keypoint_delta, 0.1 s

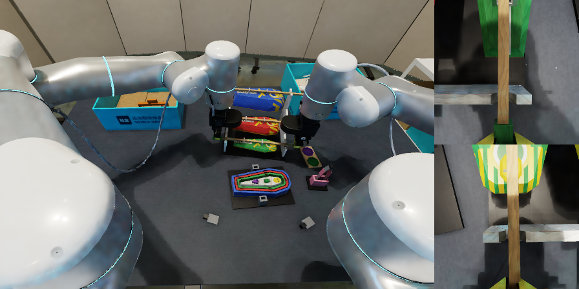R 331 654 504, -1 100 0, 13 0 99, 8. L 0 651 546, 1 100 0, -13 0 -99, 14. Camera 736, 0 79 61, 100 0 0

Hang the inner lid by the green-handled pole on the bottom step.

R501507500500499507498500492 L501508500500499514496500487
